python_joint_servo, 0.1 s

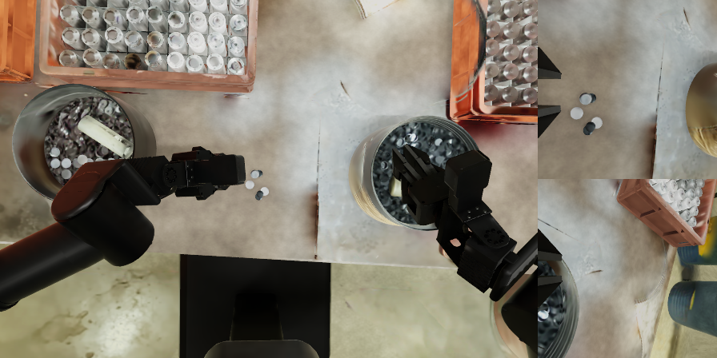R joints 31 -40 -21 -151 -66 68 -20, 329 -241 218, 66 25 -71, 35 -94 -1, 14. L joints -19 46 -55 -130 2 59 -45, 302 71 101, 5 -50 -87, -100 -9 -1, 26. Camera 301 15 867, -2 -4 -100, 1 -100 4
right.servo_j([0.542, -0.701, -0.359, -2.628, -1.160, 1.186, -0.355])
right.gripper.move(0.014)
left.servo_j([-0.334, 0.810, -0.953, -2.261, 0.028, 1.036, -0.780])
left.gripper.move(0.026)

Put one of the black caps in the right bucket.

right.servo_j([0.576, -0.674, -0.389, -2.574, -1.114, 1.139, -0.345])
right.gripper.move(0.009)
left.servo_j([-0.341, 0.728, -1.016, -2.179, -0.009, 1.023, -0.748])
left.gripper.move(0.025)
